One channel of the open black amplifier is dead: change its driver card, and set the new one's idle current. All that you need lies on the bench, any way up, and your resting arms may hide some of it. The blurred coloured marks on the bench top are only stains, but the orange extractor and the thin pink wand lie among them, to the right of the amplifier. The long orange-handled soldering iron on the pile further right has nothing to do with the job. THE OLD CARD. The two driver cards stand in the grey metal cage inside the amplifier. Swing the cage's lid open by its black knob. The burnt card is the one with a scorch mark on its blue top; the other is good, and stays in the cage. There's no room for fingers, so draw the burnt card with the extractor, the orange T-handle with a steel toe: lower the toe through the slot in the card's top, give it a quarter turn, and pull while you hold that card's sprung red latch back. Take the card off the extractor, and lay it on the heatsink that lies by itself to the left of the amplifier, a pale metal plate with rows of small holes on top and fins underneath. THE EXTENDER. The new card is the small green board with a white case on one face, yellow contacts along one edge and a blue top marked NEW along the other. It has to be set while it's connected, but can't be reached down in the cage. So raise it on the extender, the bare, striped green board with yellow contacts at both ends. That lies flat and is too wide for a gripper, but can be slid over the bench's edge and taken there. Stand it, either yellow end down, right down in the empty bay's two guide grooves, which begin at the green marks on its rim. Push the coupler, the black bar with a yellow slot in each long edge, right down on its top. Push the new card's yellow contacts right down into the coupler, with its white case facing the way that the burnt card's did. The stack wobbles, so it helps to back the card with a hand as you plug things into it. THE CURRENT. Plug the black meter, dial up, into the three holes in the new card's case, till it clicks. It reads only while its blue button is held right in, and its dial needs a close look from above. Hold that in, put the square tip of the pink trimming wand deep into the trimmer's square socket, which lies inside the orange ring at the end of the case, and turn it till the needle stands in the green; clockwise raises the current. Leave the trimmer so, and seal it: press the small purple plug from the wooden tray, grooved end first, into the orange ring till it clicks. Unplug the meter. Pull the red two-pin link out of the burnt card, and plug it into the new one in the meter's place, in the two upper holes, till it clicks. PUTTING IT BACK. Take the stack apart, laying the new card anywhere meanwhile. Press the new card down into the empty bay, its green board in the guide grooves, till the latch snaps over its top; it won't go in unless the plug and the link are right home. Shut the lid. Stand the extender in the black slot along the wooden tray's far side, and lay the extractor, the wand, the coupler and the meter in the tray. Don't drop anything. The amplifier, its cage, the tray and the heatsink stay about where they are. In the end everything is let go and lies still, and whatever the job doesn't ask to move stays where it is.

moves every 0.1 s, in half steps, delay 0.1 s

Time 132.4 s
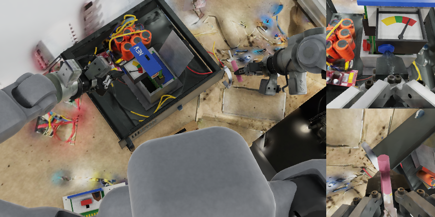C574 R549784364451586517413455478013e641676292 L467772359561565545560500420000e373674266

R444474459497488514490
R467486474498492508490
R463484473498492510490
R452478467497490512490
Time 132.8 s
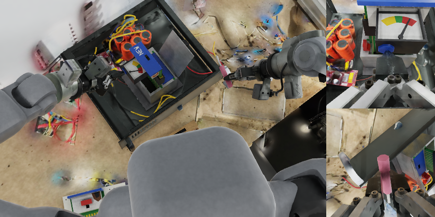C574 R540780358444582512419448474013e640674293 L467772359561565545560500420000e373674266

R442474456497486514490e487472520
R463484473498492510490e485466521
R467490472496492507490
R453488465495490511490
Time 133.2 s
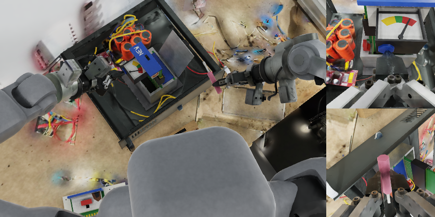C574 R531776351436577507425441470013e638670296 L467772359561565545560500420000e373674266

R441484454497486516490
R464492469498492510490
R463496471496492509490e479480530
R449494464497488514490e470476544
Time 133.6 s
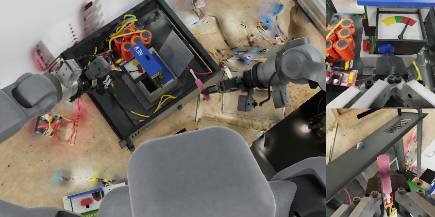C574 R522773345430571501433434466013e636668300 L467772359561565545560500420000e373674266

R443500452495486513490
R464502467496492507490
R466502478497492505490
R459498483498492510490
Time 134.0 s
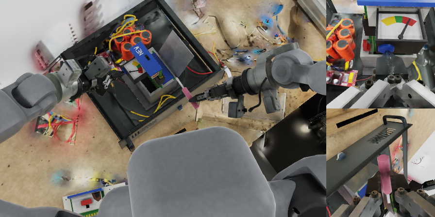C574 R513773338425566494440429463014e631666307 L467772359561565545560500420000e373674266

R457500482498492510490
R467502484499494506490
R478502489499496504490
R484500500
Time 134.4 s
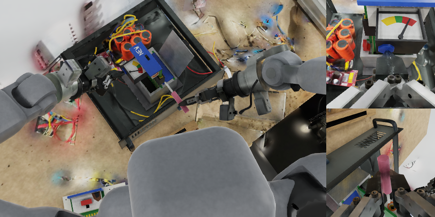C574 R506773335422562490446425461014e627665313 L467772359561565545560500420000e373674266

R486500509
R486500515
R489500512
R491500512
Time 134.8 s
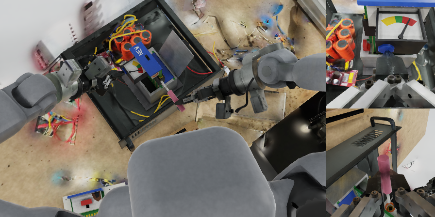C574 R504773336422561489447425461014e624665316 L467772359561565545560500420000e373674266

R489498512
R489500512
R492500508
R495500505
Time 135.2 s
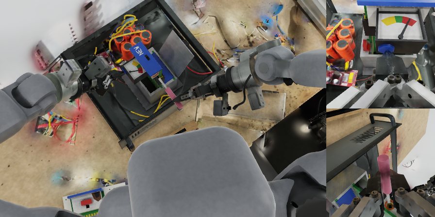C574 R502773338422561489447425461014e623665318 L467772359561565545560500420000e373674266

hold
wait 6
R497500503498500502490
R492500506
R492504508
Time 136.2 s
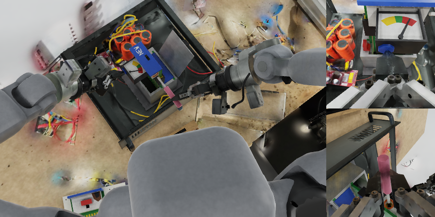C574 R501773339421560489447424462014e622665319 L467772359561565545560500420000e373674266

R492502508498500502490
R492502508
R497502505
R495500505
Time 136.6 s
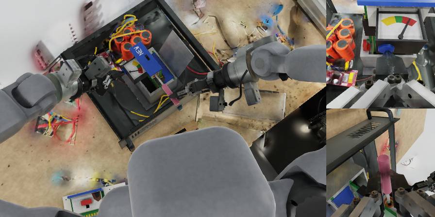C574 R500773341420560489448423463014e620665321 L467772359561565545560500420000e373674266

R494500509
R494500509
R494502509
R492500508
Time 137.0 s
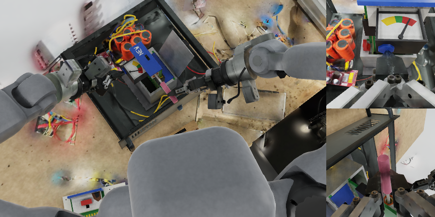C574 R499773343420559489448423463014e618665323 L467772359561565545560500420000e373674266

R492500508
R497502505
hold
hold
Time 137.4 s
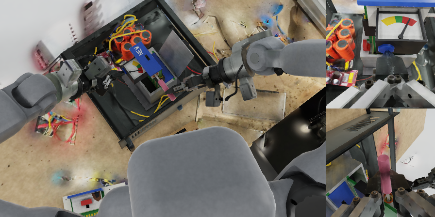C574 R497773344420559489448423463014e617664324 L467772359561565545560500420000e373674266

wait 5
R502502500509500488490
R502502500518500475490 L498498502
R500498498523498470490
R500498498525498471490
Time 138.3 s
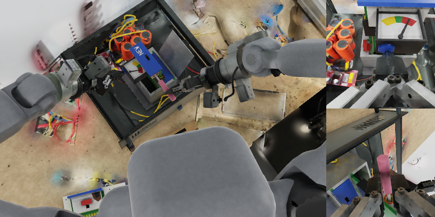C574 R498773344428569494440432457014e615660324 L467772359561565545559500420000e372674266

R500498498525500471490
R500496498523500470490
R500496498523498470490
R500498498523498468490
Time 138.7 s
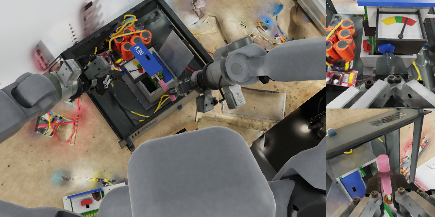C574 R498774345444582507427455448014e607651325 L467772359561565545559500420000e372674266

R500498498523498468490
R500498498523498470490
R500498498523498470490
R500498498523498468490
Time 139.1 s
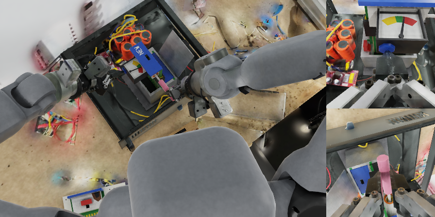C574 R498774345463591521420480443014e592642329 L467772359561565546559500420000e372674266

R500498498523498468490
R500498498523498470490e398482514
R498498498514498483490e443494510
R497500497503498495490
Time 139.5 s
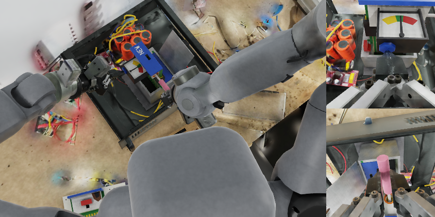C574 R499774345482592535419506442014e574637332 L467772359561565546559501420000e372674266

hold
hold
hold
hold
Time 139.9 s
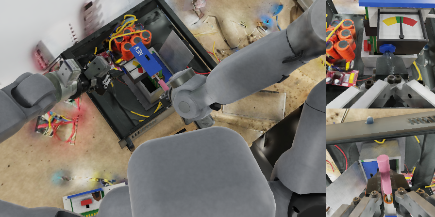C574 R499774345483592535419507441014e572637332 L467772359561565546559501420000e372674266

R504500491
R510500484
R518500473494500509490
R525498469488500516490
R532506468483502523490
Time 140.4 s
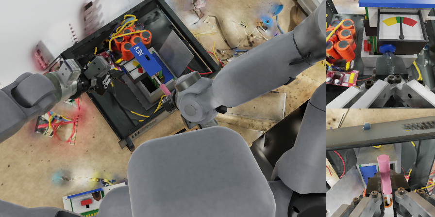C574 R500774341478592532420502440014e577638331 L467772359561565546559501420000e372674266

R532514466479502528490
R537526463475502529490e634556470
R537532461475502529490e627564465
R539540455481490520490
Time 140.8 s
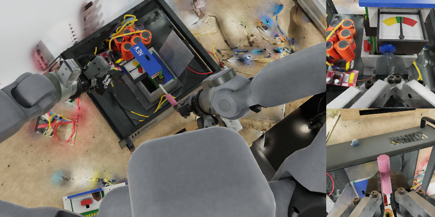C574 R504777334459589518423477440014e599644327 L467772359561565546559501420000e372674266

R539544445490476510490
R526530467495486503490
R523526470498482498490
R521528462505468497490
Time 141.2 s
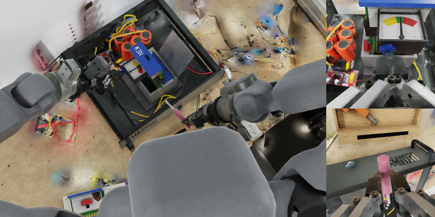C574 R510783325451587506433468433014e610651324 L467772359561565546559501420000e372674266

R527542453505464495490
R526546448503466495490
R525554450503466495490
R525558454505466497490
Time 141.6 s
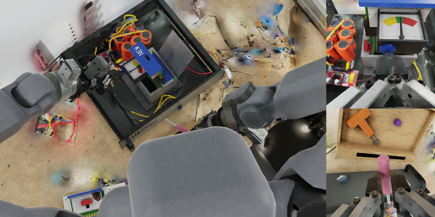C574 R514791317453588498452472416014e607653327 L467772359561565546559501420000e372674266

R517542469503478497490e483524523
R517542469501482496490
R513546470502476498490
R515548469503478497490
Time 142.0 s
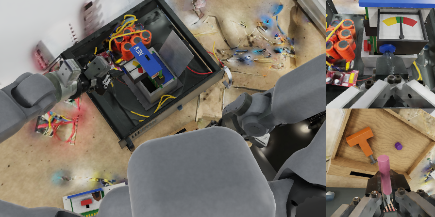C574 R517799310455589492468476408014e602658333 L467772359561565546559501420000e372674266

R510530482500488498490
R508522483500490498490
R509524488502488498490
R509524486502488498490
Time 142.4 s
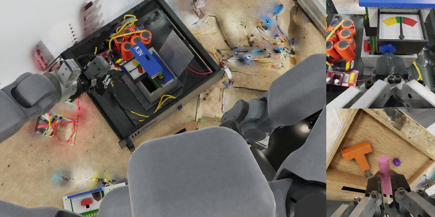C574 R519806306457590488478477405014e597662337 L467772359561565546559501420000e372674266

R508522490502492498490
R506516491502494498490
R504514491500494500490
R504512493500494500490
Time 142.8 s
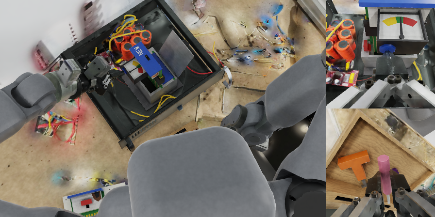C574 R520809303459590487484478404014e595665339 L467772359561565546559501420000e372674266

R505512495502494498490
R504512493
R503510495500496500490
R501504496
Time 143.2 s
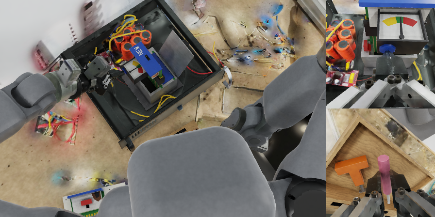C574 R521812302460590486487479403014e593666340 L467772359561565546559501420000e372674266

hold
hold
hold
R500510502508500500490 L495500495
R500520502517500498490 L490502492
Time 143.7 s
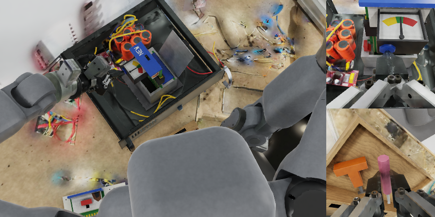C574 R521812302460591487488480403014e592668341 L466772359561565546559501420000e372674266

R498524491517500498490 L486504489
R494522488516498500490 L487506487
R496524489516498500490 L489500485
R496524489517500498490 L492496482501500496500
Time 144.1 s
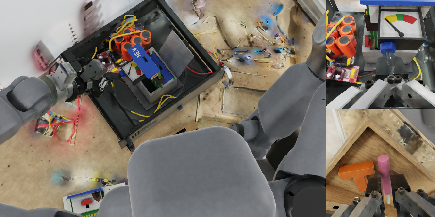C574 R521817303461592500488494401014e589674344 L464772357561565546560501420000e371675263

R496514489508500500490 L502486484
R497504487 L507482487503500497500
L510478490
L505488495503500497500
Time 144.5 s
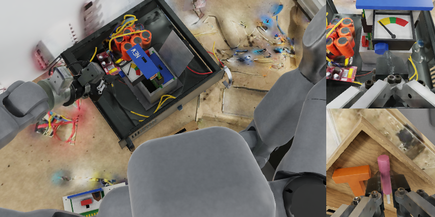C574 R520819302462592505488500401014e587680345 L464770355563563547560500420000e370675258

L505490495
L505492495
L506490493500500498500
L505488495
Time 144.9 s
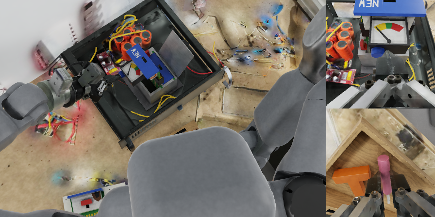C574 R520819302461592505488500401014e587680345 L465768354563561547560501420000e370675256

L505488497501500496500
L505488495
L503492497
L502496498
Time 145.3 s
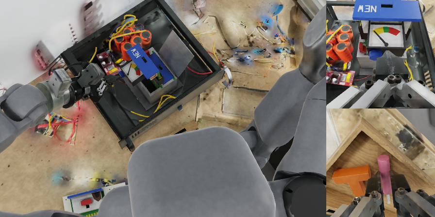C574 R520819302461592505488500401014e587680345 L465766353564560548560500420000e370675255

hold
hold
R500500500500500500514 L502500500502500500540
R502502500500500500508 L502500500502500500540
R498478500498506498506 L502500498500500500540
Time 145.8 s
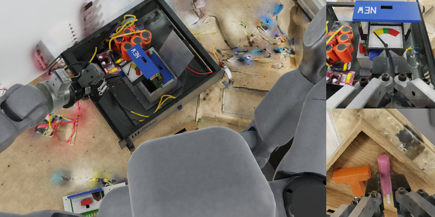C574 R520819302461592505488500401017e587680345 L466765353564560548560500420016e370675255

R496456499495512493500 L500500498500500500540
R484460500492520490500 L500500498500500500538
R479480503490528490500 L500500498500500500526
R475490503489530487500 L500500498500500500512
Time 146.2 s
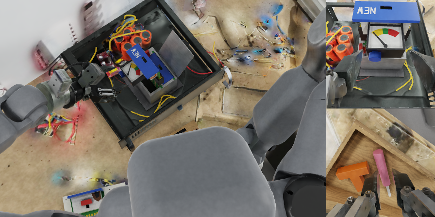C574 R521815301469595504475496403021e588677345 L466765353564559548560500420068e370676254

R476494497487528487500
R471494500488526489500
R475494501489528487500
R477494501489530487500
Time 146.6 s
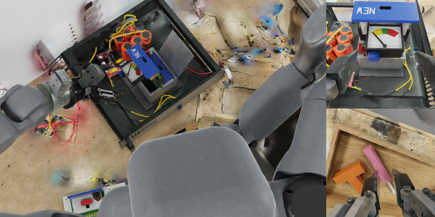C574 R518814300479598500453490412021e585679346 L466765353564559548560500420075e370676254

R475494501489528487500
R477496501487528487500
R475496501487528487500
R477496503489530485500
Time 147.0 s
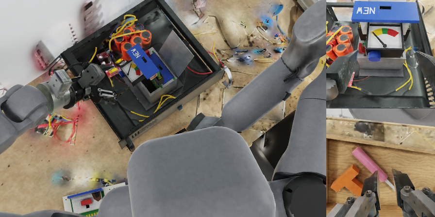C574 R515813300490599493434488426021e581681347 L466765353564559548560500420075e370676254

R477496501489530485500
R477496501489528487500
R479496501489528487500
R479496501487530487500
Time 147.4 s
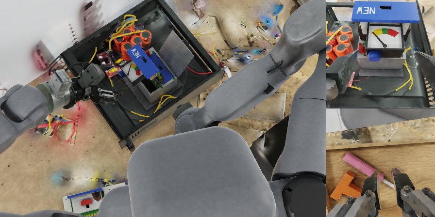C574 R512812299498599484418490444021e577684348 L466765353564559548560500420075e370676254

R479496501487530485500
R481498504490528488500
R479498501490524490500
R486498499492518490500
